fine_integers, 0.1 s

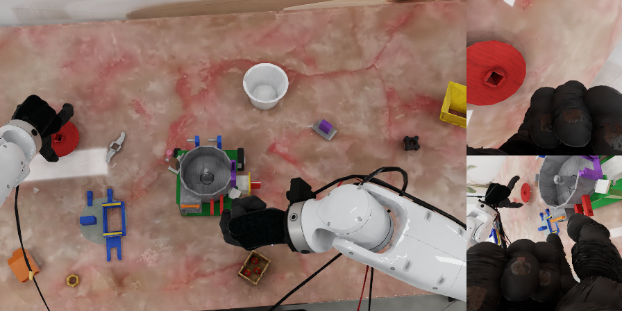R 333 -51 233, 51 12 -85, 24 -97 1, 23, tips 13 -128 197, 9 -165 196, 8 -122 129, 21 -120 123, 32 -118 111. L 604 356 62, 6 17 -98, 96 -29 1, 92, tips -50 88 189, -44 206 194, -1 122 126, 9 123 120, 18 125 100. Camera 79 -20 1214, 34 -3 -94, -9 -100 0
33312,-5138,23314,-29462,-3656,-8276,2304,1296,-12809,19715,891,-16466,19646,824,-12168,12940,2121,-12034,12316,3155,-11788,11123,60410,35571,6172,-24292,-18112,-2237,9236,-4953,8820,18950,-4426,20575,19401,-79,12179,12556,882,12285,11975,1784,12463,10038

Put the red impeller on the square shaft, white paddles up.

33330,-5139,23320,-29461,-3649,-8296,2535,1344,-12797,19713,913,-16419,19622,824,-12169,12940,2121,-12034,12316,3154,-11789,11122,60349,36374,3197,-24222,-18103,-2167,9395,-4915,8845,18962,-4387,20544,19415,-85,12179,12548,879,12285,11972,1783,12464,10037
